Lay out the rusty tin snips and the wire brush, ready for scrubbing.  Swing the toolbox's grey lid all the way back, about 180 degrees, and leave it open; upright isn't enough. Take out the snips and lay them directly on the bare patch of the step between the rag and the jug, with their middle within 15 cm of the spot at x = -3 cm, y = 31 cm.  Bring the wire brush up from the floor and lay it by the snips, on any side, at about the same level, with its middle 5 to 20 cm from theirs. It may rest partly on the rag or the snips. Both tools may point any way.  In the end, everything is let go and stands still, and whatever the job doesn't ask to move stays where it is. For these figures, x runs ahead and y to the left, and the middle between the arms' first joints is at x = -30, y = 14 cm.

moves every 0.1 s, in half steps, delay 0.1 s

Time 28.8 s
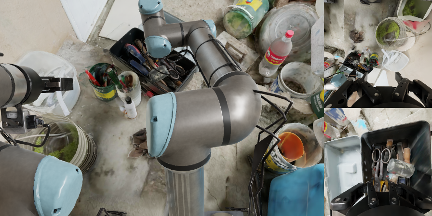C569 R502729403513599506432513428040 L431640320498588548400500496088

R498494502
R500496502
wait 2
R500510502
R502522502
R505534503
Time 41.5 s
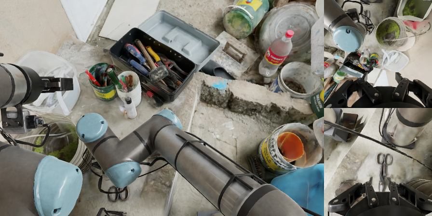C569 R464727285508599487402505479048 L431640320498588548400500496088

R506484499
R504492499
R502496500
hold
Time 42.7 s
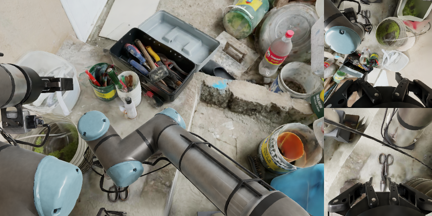C569 R467724286508599487402506479048 L431640320498588548400500496088

R665526602504510487500
R714532616503514481500
R679526590501510486500
R712528583499512482500
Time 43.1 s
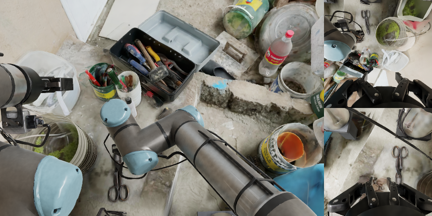C569 R484727298513599488402511484048 L431640320498588548400500496088

R744530570496514480500
R702524549497512482500
R738526534492514481500
R762526509488516480500
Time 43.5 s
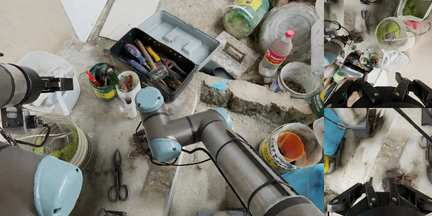C569 R510731307520597487402518489048 L431640320498588548400500496088

R713520500491514483500
R735520476487516482500
R745520448480518481500
R757520417476518482500
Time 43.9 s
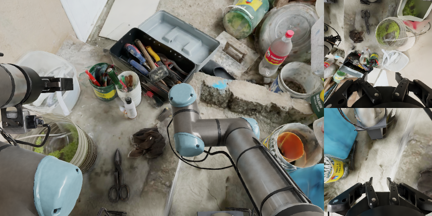C569 R538734308526595481403525494048 L431640320498588548400500496088

R702514425479516485500
R692512404477516488500
R673510391476516490500
R661508379474516492500
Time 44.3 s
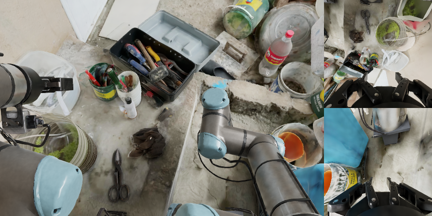C569 R566736299531591471405532498048 L431640320498588548400500496088

R643506379475516494500
R614504390477514498500
R580502414484510499500
R550500442488506500500
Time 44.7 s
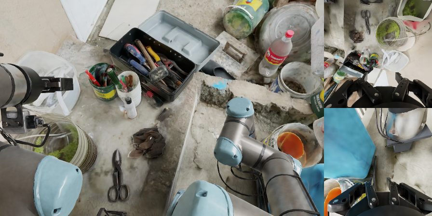C569 R583736285531586460406534501048 L431640320498588548400500496088

R528500464494504499500
R513500481
R506500491
R503500495
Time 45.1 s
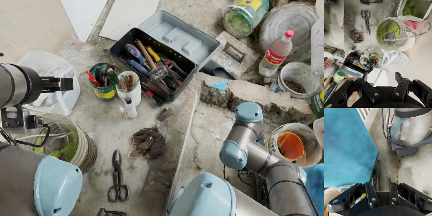C569 R588736280530585456406534502048 L431640320498588548400500496088

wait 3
R502506502
R511518502
R521540504
R533564504500502500500
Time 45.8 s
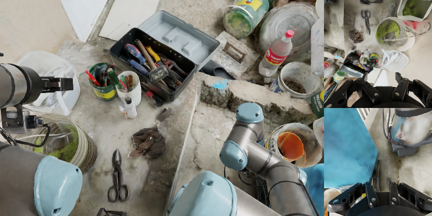C569 R589737279530585456406535502048 L431640320498588548400500496088

R545586500
R552604493500504500500
R552616484
R550622475500506500500
